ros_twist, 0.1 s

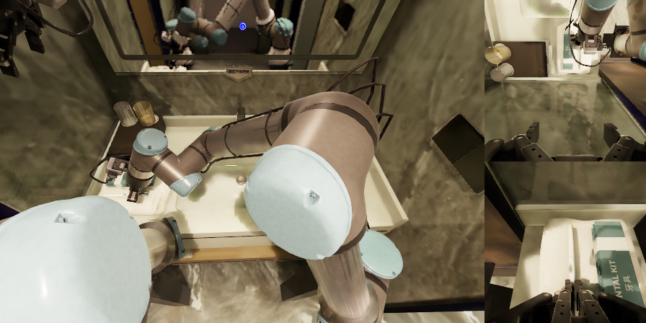R 251 355 89, 0 48 -88, 100 0 0, 7. L 319 418 523, 0 37 -93, -100 0 0, 88. Camera -113 4 751, 60 -5 -80, -5 -100 2

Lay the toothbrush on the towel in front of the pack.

right_twist: {linear: {x: -0.001, y: 0.004, z: -0.002}, angular: {x: 0.00, y: 0.00, z: 0.00}}
right_gripper: {position: 0.000}
left_twist: {linear: {x: 0.000, y: 0.000, z: 0.000}, angular: {x: 0.00, y: 0.00, z: 0.00}}
left_gripper: {position: 0.088}
